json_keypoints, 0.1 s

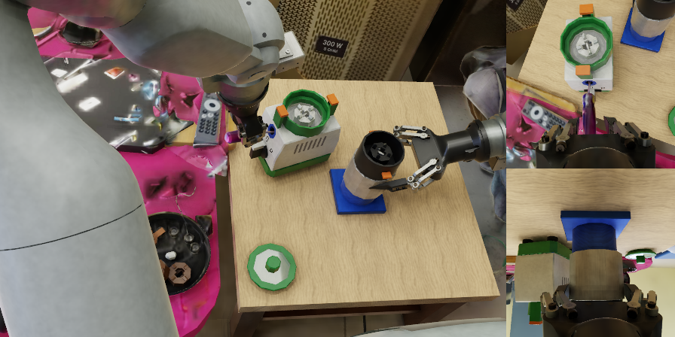R 462 -141 94, -6 94 -35, -100 -6 1, 75. L 503 76 132, 21 -14 -97, -93 -35 -15, 36. Camera 3 205 869, 50 -16 -85, -9 -99 14
{"right": {"points": [468.6, -253.5, 136.0, 509.2, -138.4, 93.9, 414.3, -143.9, 94.7]}, "left": {"points": [477.2, 92.9, 248.2, 476.6, 65.7, 128.0, 528.9, 85.3, 136.6]}}

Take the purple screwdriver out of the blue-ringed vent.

{"right": {"points": [470.2, -253.4, 150.5, 490.8, -139.3, 109.4, 436.8, -142.3, 109.6]}, "left": {"points": [478.7, 93.3, 249.0, 478.7, 66.4, 128.7, 530.9, 86.1, 137.5]}}
